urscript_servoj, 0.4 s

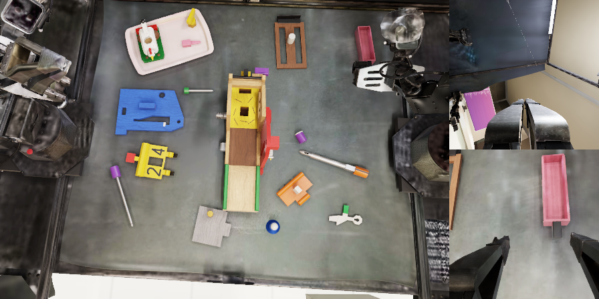R joints -22 -18 70 101 -38 -51, 213 -306 67, 70 12 -70, 10 -99 -7, 60. L joints -5 -65 56 5 -20 -95, -35 230 485, -12 -87 48, 4 48 88, 0. Camera -225 26 863, 25 2 -97, 5 -100 0
servoj([-0.3862, -0.3070, 1.2172, 1.7653, -0.6695, -0.8943]) # right
rq_move(11) # right
servoj([-0.0826, -1.1312, 0.9788, 0.0862, -0.3501, -1.6540]) # left
rq_move(255) # left

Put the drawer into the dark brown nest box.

servoj([-0.4311, -0.2295, 1.2396, 1.6909, -0.6674, -0.8503]) # right
rq_move(12) # right
